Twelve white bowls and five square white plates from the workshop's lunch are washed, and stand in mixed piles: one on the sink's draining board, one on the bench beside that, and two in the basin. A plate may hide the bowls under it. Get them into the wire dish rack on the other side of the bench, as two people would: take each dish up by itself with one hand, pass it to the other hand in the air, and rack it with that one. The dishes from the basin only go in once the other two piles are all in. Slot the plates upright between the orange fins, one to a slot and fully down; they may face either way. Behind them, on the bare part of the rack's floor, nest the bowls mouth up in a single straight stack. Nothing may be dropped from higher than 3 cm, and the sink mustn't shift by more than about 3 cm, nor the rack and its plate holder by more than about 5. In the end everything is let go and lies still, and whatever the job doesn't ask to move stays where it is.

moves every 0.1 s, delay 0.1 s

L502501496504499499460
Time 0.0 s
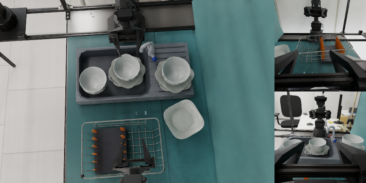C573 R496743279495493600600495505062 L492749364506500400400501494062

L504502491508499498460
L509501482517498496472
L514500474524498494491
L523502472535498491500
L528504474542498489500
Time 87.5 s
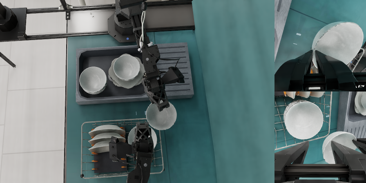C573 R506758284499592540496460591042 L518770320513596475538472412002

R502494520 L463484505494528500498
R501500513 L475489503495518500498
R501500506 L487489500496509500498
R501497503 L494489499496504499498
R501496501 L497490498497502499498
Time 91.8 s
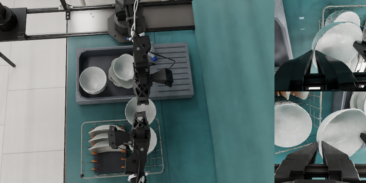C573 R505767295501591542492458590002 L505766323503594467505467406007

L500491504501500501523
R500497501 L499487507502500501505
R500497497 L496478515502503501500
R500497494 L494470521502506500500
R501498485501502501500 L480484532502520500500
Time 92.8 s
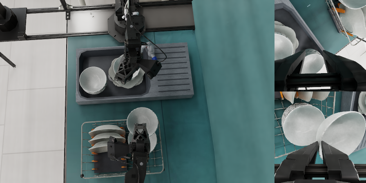C573 R505768281502591542499458591002 L487759343485595471446468423033

R504514465500505500500 L446553550506548499500
R504518474500504500500 L453554542506539499500
R503516487 L470547527506523500500
R503513494 L482538517506512500500
R502507498 L493526510505504500500
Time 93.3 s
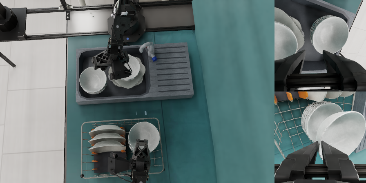C573 R505774269504590543505457590002 L467775359475596486409471469033

R502503500 L497520508506502500500
R502501500 L499517508506501500500
L499516507506501500500
L499516508506501500500
L499515507506500500500
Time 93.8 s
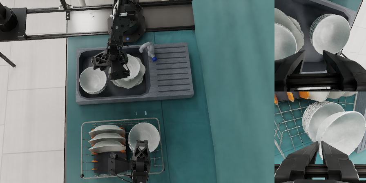C573 R505775269504590543505457590002 L466778360474596486409471471034

L499511506505500500500
L500507504503500500500
L500503502
hold
hold
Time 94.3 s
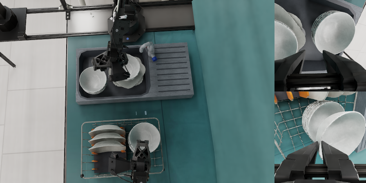C573 R506775269504590543505457590002 L466781361474596490409473470034

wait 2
R498506500500497500500 L497504497501500499500
R497512500500495499500 L494509495
R495522500500493499500 L492519494
R494529500500493499500 L491527494
R495527500500495500500 L492528496
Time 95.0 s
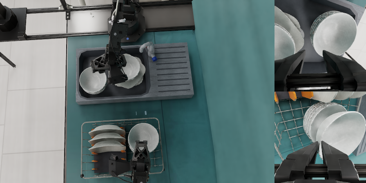C573 R505780269503590543499457590002 L464786360475596492408474470034

R496522500 L493523497
R497515500 L495515498
R498510499 L497509499
R498506499 L498505500500500499492
R498503500 L499502500500500500492
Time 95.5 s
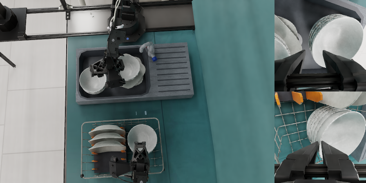C573 R505787269502590544496456590002 L462793359475597492408474470032

R498502500500499501517 L499501500500500500488
R498502500500499500517 L500501500500499500492
R498502500499500501512 L501500500500499500488
R499503499 L501500499500499500492
R499501498 L500500500500500500484
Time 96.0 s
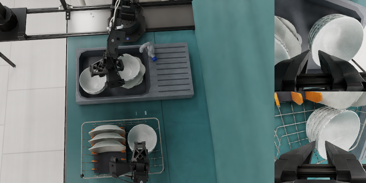C573 R504788269502590544496456590017 L461794359475597492408474470014

R499498498 L500500499500500500488
R500493496 L500500500
R500488494 L500501500
R500478494 L500493500
R500471495 L500486500
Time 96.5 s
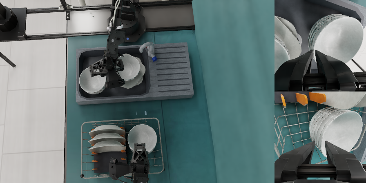C573 R504786267501591542496458591017 L461794359475597492408474470003

R496463504501500500526 L501465498499499500497
R493458512501499500526 L502447496498498500497
R488455522500498500514 L513437481496485500498
R486455529 L522435468495473501498
R485455533 L538448454495458501498
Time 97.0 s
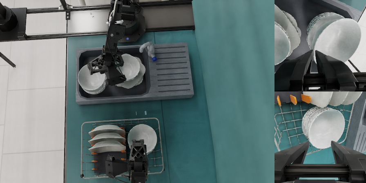C573 R502771270501590543496458590042 L463780357476597492412475459003

R485457535500498500500 L547461446494449501498
R485463534 L552473441494445501498
R486469532500498501500 L553478440494445500498
R489481527 L548480446494452499498
R491490524 L543480452494458498498
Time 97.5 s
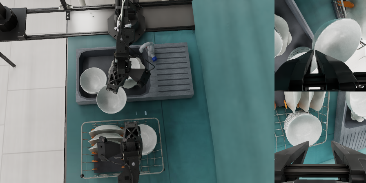C573 R496757284499591541494459591042 L481768335489596474469472409003

R493497517 L531482465495470498498
R495499511 L522484475495480498498
R497498506 L514486486496490498498
R498496504 L509488492496496498498
R498495503 L506488496497499499498
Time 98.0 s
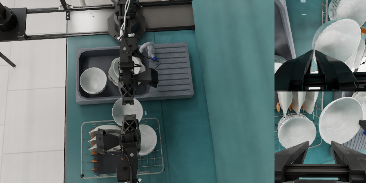C573 R495757289499592540494460591042 L490766324501595470504470405003

R498495502 L505488496497499499498
R498495502 L505488496497499499498
R498495502 L505488496497499499498
R498495502 L505491497
R498496501 L504494499
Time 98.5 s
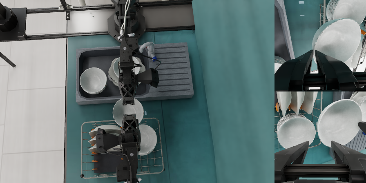C573 R495757290499591541494459591042 L491764323501595469505468405003

L501496500
L500497500
L500497500
L500497500
L500498500
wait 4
R498509499503500500500
R495518498506500500500
R495528503504500500500
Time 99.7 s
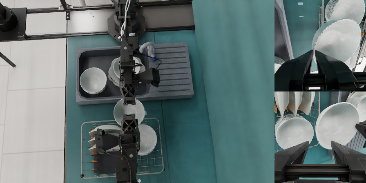C573 R494757290499590544494456590042 L492764322502595468505468405003

R497532509
R499527510
R500521508
R501515503497500500490
R501511500498500500490
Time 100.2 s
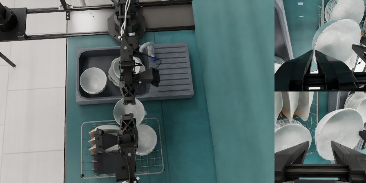C573 R493764294498588548494452588040 L492763322502595468505468406003

R501509499498500500484
R502509499498500500489
R502510498497500500483
R502508498498500499488
R502506498498500499482
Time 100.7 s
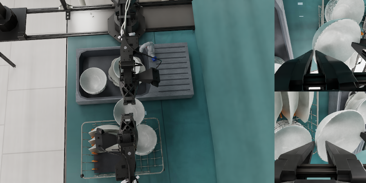C573 R492765294498588547494453588015 L492763322502595468505468406003

R502505499499500500488
R501503500
hold
hold
hold
